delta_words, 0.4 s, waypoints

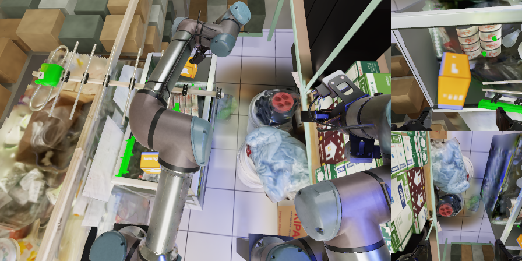R 300 566 274, 4 89 46, -100 2 5, 88. L -66 828 723, -60 79 14, -22 0 -98, 87. Camera 984, -6 92 39, 100 6 0

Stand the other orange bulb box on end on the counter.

L left 16 down 87 away 20 tipaway 1 cw 3 tipleft 3 open 1
